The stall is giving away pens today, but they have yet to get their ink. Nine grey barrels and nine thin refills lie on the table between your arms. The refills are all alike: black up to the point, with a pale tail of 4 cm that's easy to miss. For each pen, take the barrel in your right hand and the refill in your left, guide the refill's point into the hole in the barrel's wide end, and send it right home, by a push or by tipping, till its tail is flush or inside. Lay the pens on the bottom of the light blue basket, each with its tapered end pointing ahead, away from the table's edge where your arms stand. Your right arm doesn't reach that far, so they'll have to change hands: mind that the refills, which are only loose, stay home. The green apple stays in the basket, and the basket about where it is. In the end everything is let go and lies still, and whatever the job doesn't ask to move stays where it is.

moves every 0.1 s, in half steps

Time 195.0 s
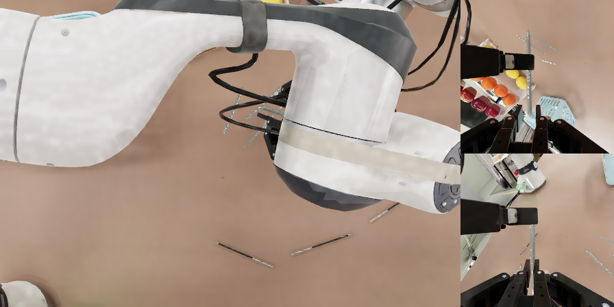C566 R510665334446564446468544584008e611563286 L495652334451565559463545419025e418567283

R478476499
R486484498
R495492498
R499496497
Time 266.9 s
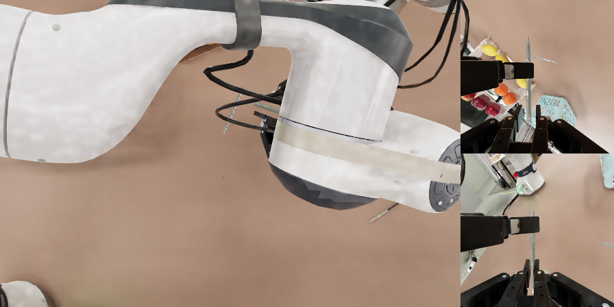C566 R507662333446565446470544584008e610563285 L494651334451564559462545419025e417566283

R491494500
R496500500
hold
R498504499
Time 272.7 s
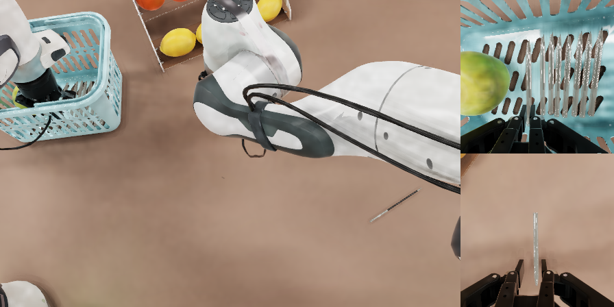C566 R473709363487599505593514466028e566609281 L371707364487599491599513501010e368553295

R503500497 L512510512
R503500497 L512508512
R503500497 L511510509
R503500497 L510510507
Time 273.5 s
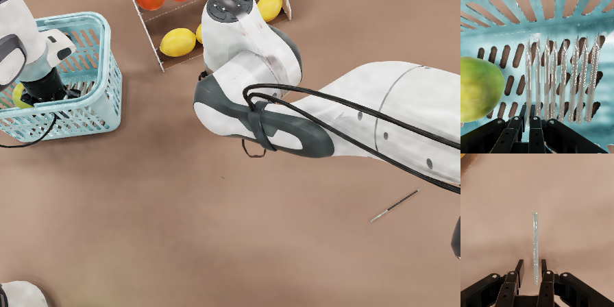C566 R473709363487599505593514466028e566609281 L373709366487599491599514501010e369554297

R503498497
R503498497
hold
hold
R501496498
R501496498
R501496498
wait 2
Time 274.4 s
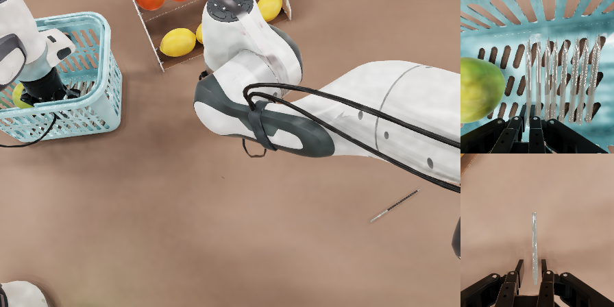C566 R473709363488599505593513466028e566608281 L373709366487599491599514501010e369554297

hold
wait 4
L500500496
L500500496
L500500496
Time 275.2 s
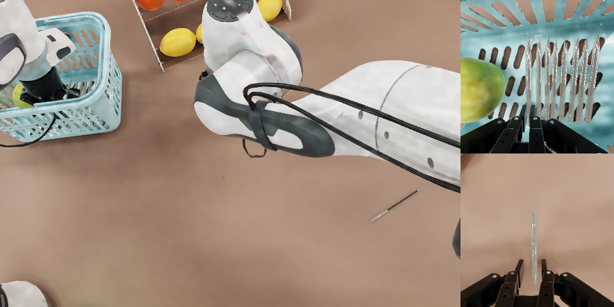C566 R473709363488599504593513466028e566608281 L373708366487599491599514501010e369554297

R500506500 L500500496500500500514
R500512500 L499500497500500500506
R500516500 L499498497500500500506
R497520501
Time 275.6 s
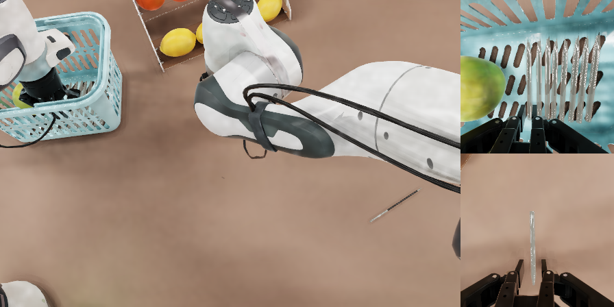C566 R474710362488599504593513466028e566608281 L373708365486599491599514501015e369554296

R497518503 L500470500
R496518505 L500442500
R495518506 L501390498
R494518508 L501344494
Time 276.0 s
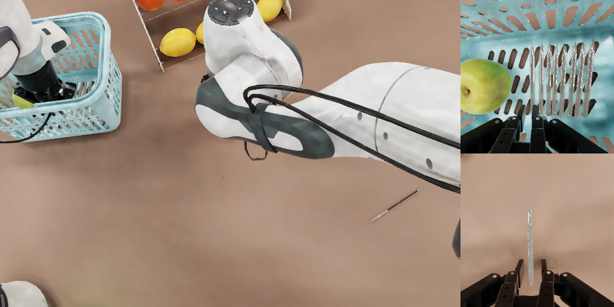C566 R474711361489599503593512466028e566608281 L373703367486599492599514502015e369552293

R491516509 L502310490
R491516509 L503292488
R491514511 L522294486498504495500
R491514511 L543304482498508490500
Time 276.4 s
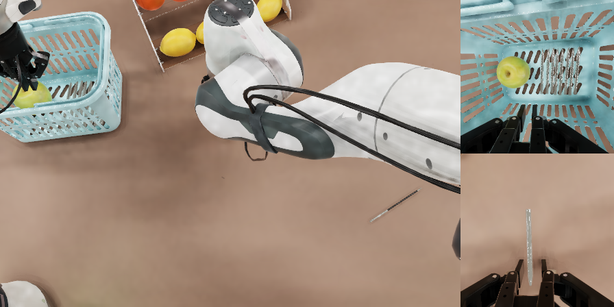C566 R474711361489599503593512466028e566608281 L372676367484599493599516503015e369544272

R491514511 L600350473500518485500
R491514511 L647394466501526478500
R491512511 L677410459503530475514
R491510509 L680412456503532475514
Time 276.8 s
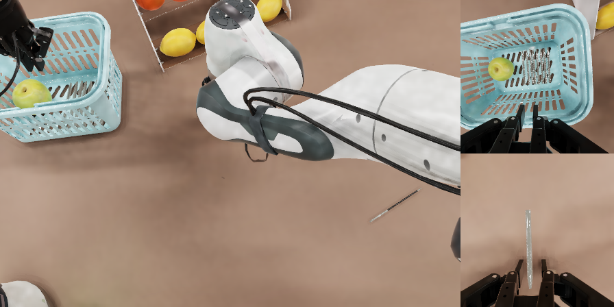C566 R474713362488599504593512466028e566609281 L391654363491600499599508494022e370543256

R490504507 L640460462501526478512
R491500505 L603506472499520482500
R494498504 L558526483497514488500
R498498504 L534532493495508491500
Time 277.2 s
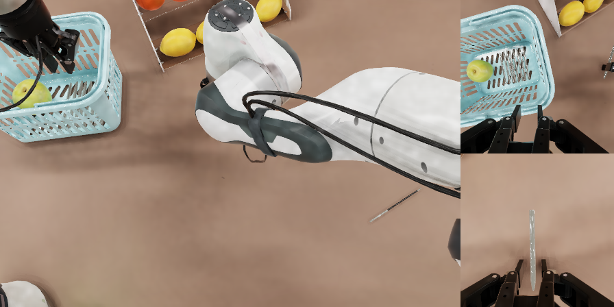C566 R473713362488599505593513466028e566610281 L404651358496600501599504486030e370543251

L523520502495506491500
R504500502 L524510506497506492500
R504500502 L523506508497506492500
L523506508497504492500
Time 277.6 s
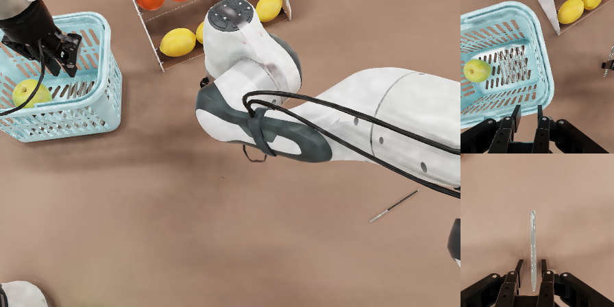C566 R473713363488599505593513466028e566610282 L404652358497600501599503485030e370543251

L521506507497504492500
L515504507498502495500
L510500507
L506496505
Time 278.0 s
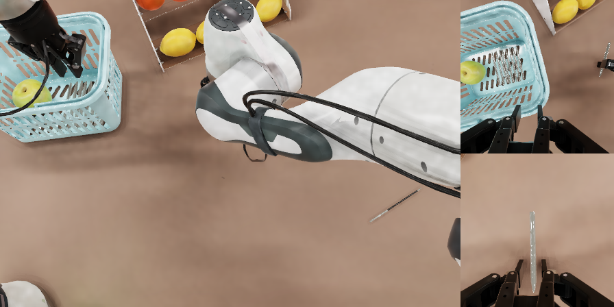C566 R473713363487599505593513466028e566610282 L406654358500600500599500483030e371543253

L503496503
L500496500
hold
L497498497
L497498497
L497498497
L497498497
L497498497
L497500497
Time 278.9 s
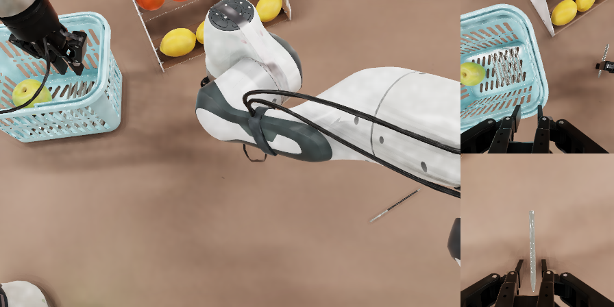C566 R473713363488599505593513466028e566610282 L407653359500600500599500483030e371543253

L500500496
L500500496
L500500496
L499498497
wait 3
R500500500498500499471
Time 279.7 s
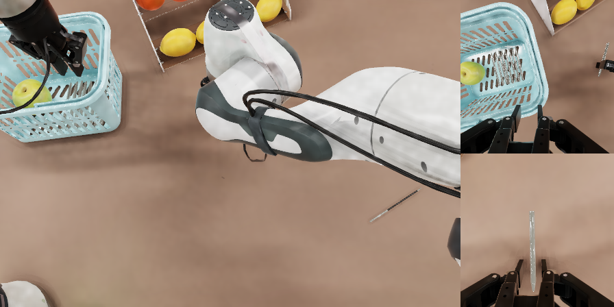C566 R473713363488599505593513466028e566610282 L407653359500600500599500483030e371543253

R500500500498500499471
R499500502500500500475
R499502502500500500484
R501504503500500500492 L519506491500504500500
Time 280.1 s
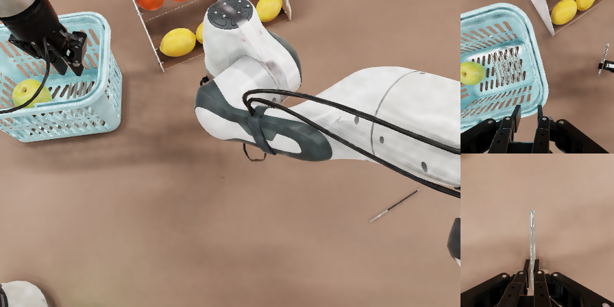C566 R473713362488599504593513466008e566611282 L407653359500600500599500483030e371543253

R501504503500500500492 L541514483500508500500
R501480503500500500492 L586530466500516500500
R504456502 L623546452500520500500
R548436506501486498492 L652562441500524500500
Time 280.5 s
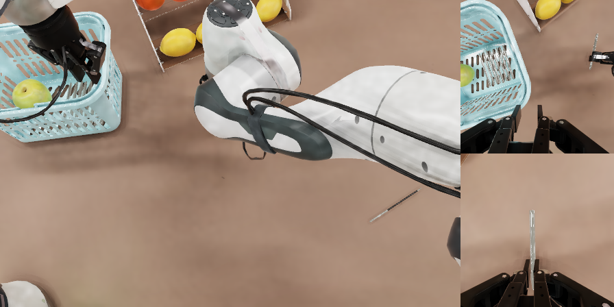C566 R473711363488599505594513467008e566609282 L418655353500600499597500475030e372543254

R592422506502472496492 L666572439503526499500
R646428507501458492492 L671576442503526499500
R684440502500448491492 L671576443501526498500
R705454494500442491492 L671574448501526498500
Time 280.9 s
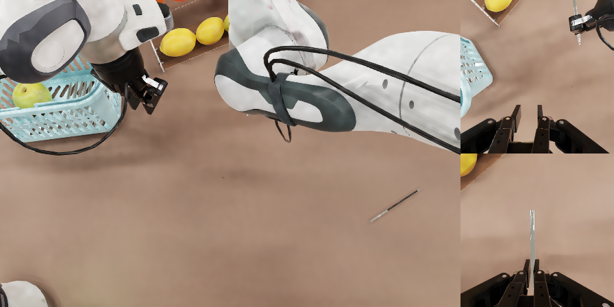C566 R489703370490599504599511487008e571597282 L443663342499600499592500461030e376543259

R713464485502440490492 L675572454503528499500
R711468475501438492492 L677572459503528499500
R706468468501436492492 L682572457502528496500
R700466466501434494492 L685574456502528496500
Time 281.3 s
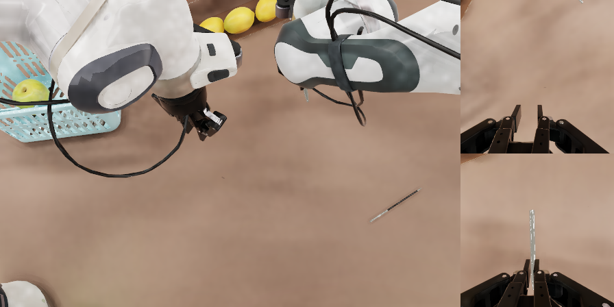C566 R519701375494600502599505516008e582581283 L466671332498600500585501447030e384546270

R697464468501434494492e612384485 L687576455500528496500
R693462471500434496492e614394486 L688576453500528496500
R690462474502432496492 L693576451500528496500
R688460478502432496492 L694578450500528496500
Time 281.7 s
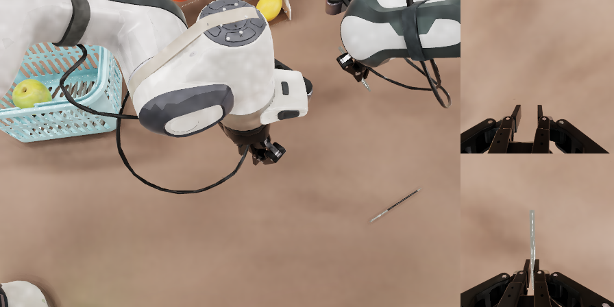C566 R545698377497600500591503542008e593571284 L487678324498600500577502436030e394552281

R685462480503432497492 L695578448497526497500
R674464480503434497492 L693578447497526497500
R665466480503438497492 L690578450498526499500
R628470479503448497492 L689578452500528500500
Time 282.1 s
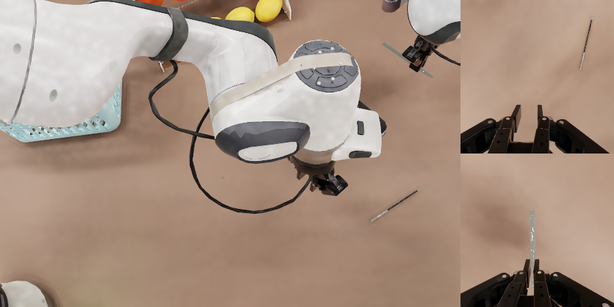C566 R574695379499600498573501568008e605564284 L513687314500600500566500425030e410564290

R596474478503458497492 L689580452500528500500
R548480476503472499492 L680588456500526500500
R517484473504482500492 L669596460500524500500
R499488473504488500492 L625600480500518500500
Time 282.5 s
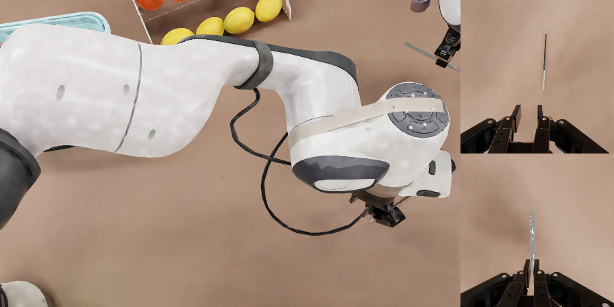C566 R586693379500600498563501578008e610561283 L539697304499600500555500417030e428584291

R494488475504492500492 L585600497500512500500
R497488479504492500492 L549576513500508500500
R498486479504494500492 L528548520
R500488480 L518524519
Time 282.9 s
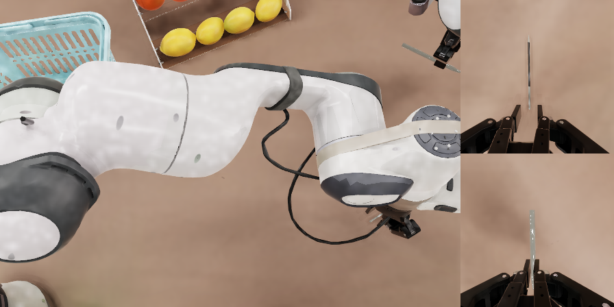C566 R585693379500600499561501580008e611561282 L546706302499600499553500415030e436596290

R504492482 L513510515
R506498487 L508508510
R505502494 L508510506
R503504499 L505514502
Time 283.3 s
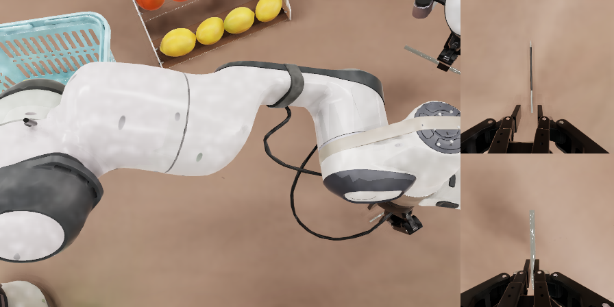C566 R586691376500600500560500580008e612558280 L547706304499600500552500415030e436597290

R500504504 L504512500
R498504505 L503508499
R498504505
R498504505
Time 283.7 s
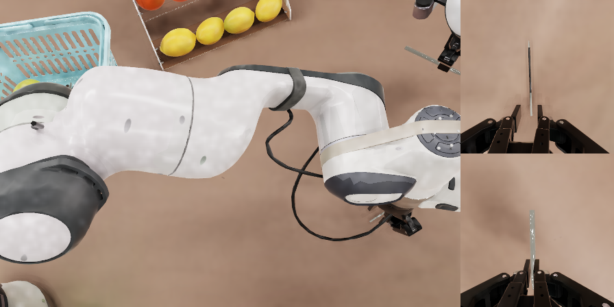C566 R586691376500600500560500580008e612558280 L547708304499600500551500414030e437599290

R498504505
R498504505
R498504505
R498504505
R498504505
R498504505
R498502505
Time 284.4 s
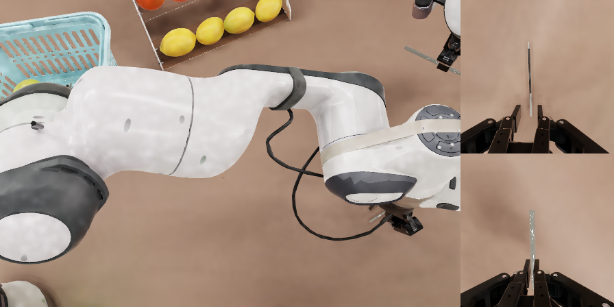C566 R586692376500600500560500580008e612559280 L548708304499600500551500414030e437599290

hold
hold
hold
hold
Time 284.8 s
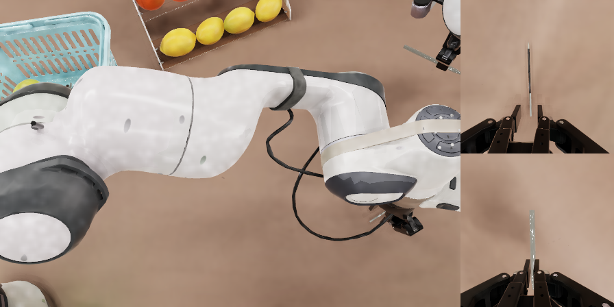C566 R585692377500600500560500580008e612559281 L548708304499600500551500414030e437599290

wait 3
L499508502500496500500
L504514502
L505518502500494500500
L505522502
L505526502
L507526503501494498500
L509524504501494498500
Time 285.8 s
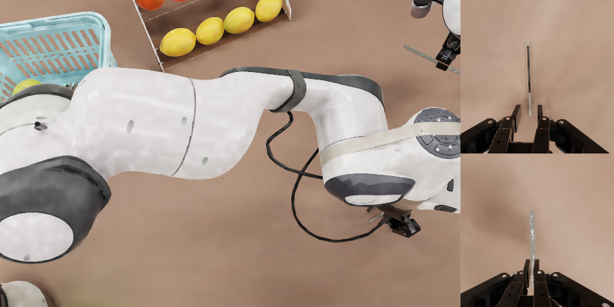C566 R585692377500600500560500580008e612559281 L547710304498600499551500414030e437600290

L510522507501494498500
L512518508502494496500
L514518508502494496500
L515518507502494496500
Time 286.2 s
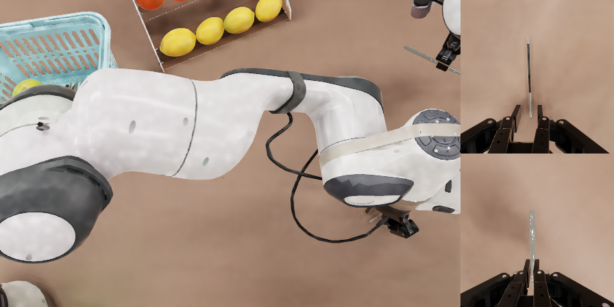C566 R585692377500600500560500580008e612559281 L546711304498600499551500414030e437600290

L515518507502494496500
L515516507502494496500
L516514507502494496500
L516512507502494495500
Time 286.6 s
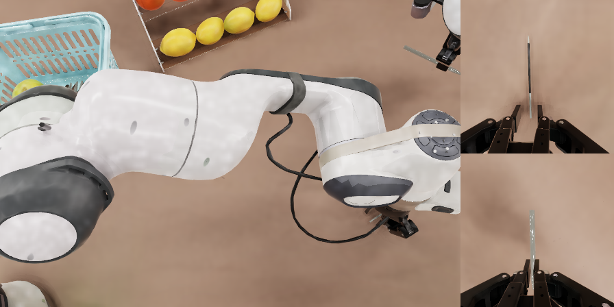C566 R586692377500600500560500580008e612559281 L547712304498600499552500415030e437601290

L515512507502496496500
L512508503
L508504501
L504504500
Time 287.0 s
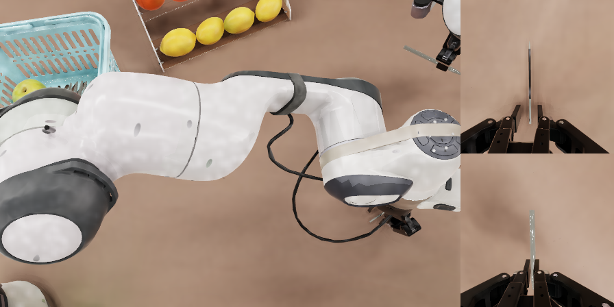C566 R585692377500600500560500580008e612559281 L548712305500600499554499416030e438602290

L501504498
L498504499
L498504499
L496504498
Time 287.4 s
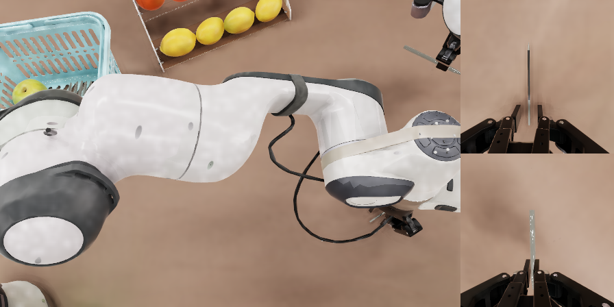C566 R585692377500600500560500580008e612559281 L549713305500600500554500416030e438602289

L496502498500500500471
L496502498500500500471
L496502498500500500474
L497502497499500502484
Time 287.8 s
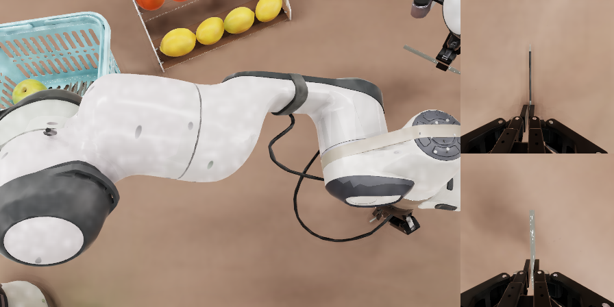C566 R585692377500600500560500580008e612559281 L549712305500600500554500416005e438602289

L496502494499500502493
L496502494
L494472495
L491444496
R482500481493490506492 L461398504501510503498
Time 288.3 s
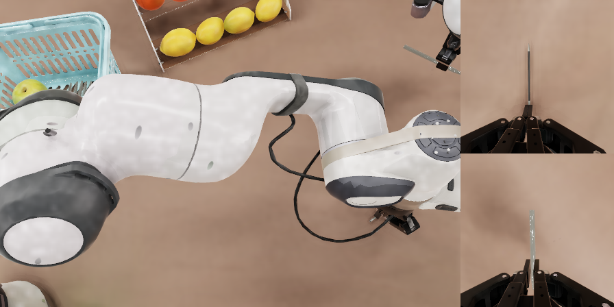C566 R585692376500600499560500580008e612559281 L549711305501600500553500415002e437600290

R465498462487480514492 L431352511504518506498
R428496430475462530492 L383328520505530509498
R403492408467448544492 L345320526507538514498
R388488392465438557492 L315326530510544518498
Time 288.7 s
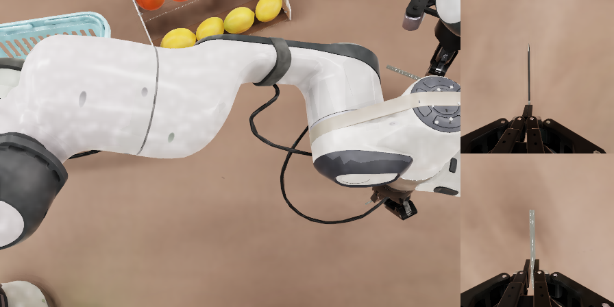C566 R574692365487598485544519588008e613558280 L542691309500600503544503410002e429586290

R383486390467434564492 L300338530512546521498
R380486391470436570492 L294348532517550530498
R379486390474436576492 L295354535523552537498
R376490396479442580492 L302360549533556552498
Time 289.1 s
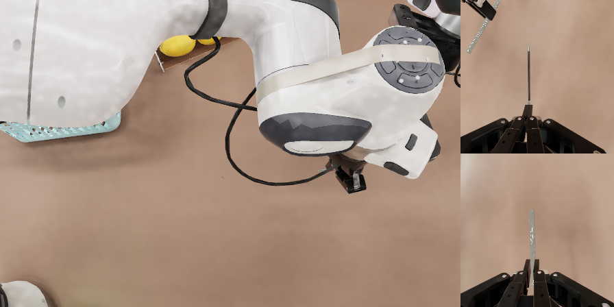C566 R555688345464585461504544590008e615559282 L520670317490599513522515404002e415567288

R374496399481446581492 L313366564545562565498
R382486431488460565492 L333380578554562579498
R390474461492474547492 L355394583557560592498
R426478493498486528492 L411438570548546583498
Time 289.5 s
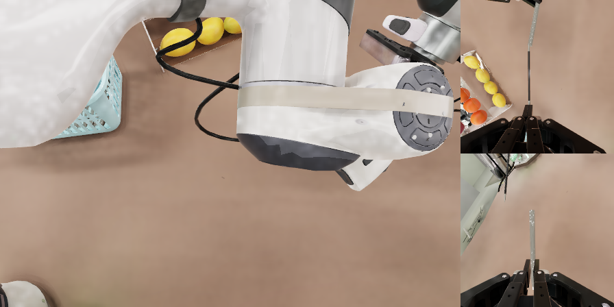C566 R538685331450568446472547584008e614562285 L498653329464582545484542411002e411560281

R458484510501492518492 L462476555536534571498
R484496517502496510492 L491496533519520546498
R496506518501500507492 L501502522506510529498
R499510517499500506492 L497494516499504517498
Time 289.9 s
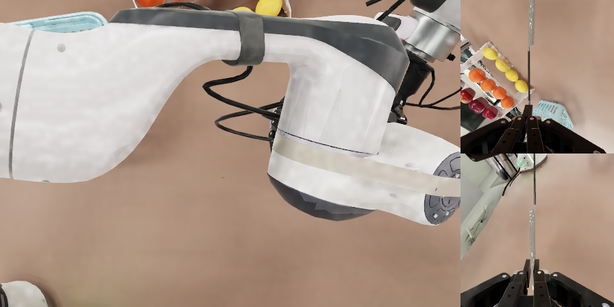C566 R535682331449566445469546583008e614562286 L496654333454566559465548420002e418565280

R499510517499500506492 L492480514497502512498
R498510514 L489472510498502510498
R497506512 L487472505498502510498
R496504505 L490480502497502507498
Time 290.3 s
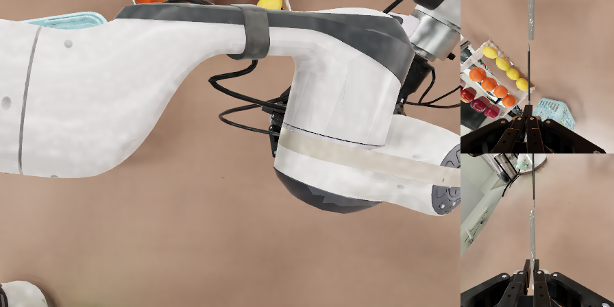C566 R535684333448565444468545583008e614564288 L496653335452565559464547419002e419566280

R496500500 L492488499498502505498
R496498498 L494494495
R499496497 L495498496
R503496499 L495500496
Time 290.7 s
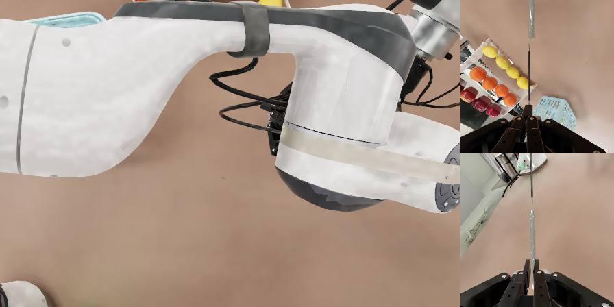C566 R534684333447564444467545583008e614564289 L495652335451564559462545419002e419566280

R503498499 L497500497
R503498497 L496500498
R505498498 L496500498
R503498497 L496500498
R503498497 L496502498
R503498497 L496502498
R503498497 L496502498
R503498497 L496502498
R503498497 L496502498
R503498497
R503500497
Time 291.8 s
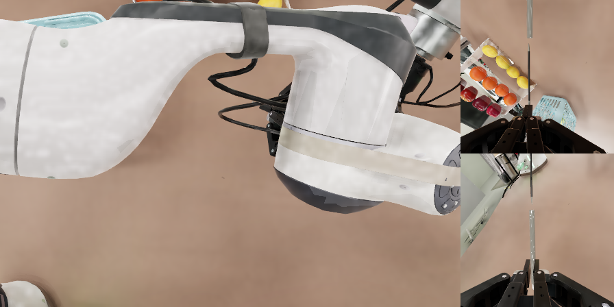C566 R534684333447564444467545583008e614564288 L495651334451564559462545419002e419566280

hold
hold
hold
hold
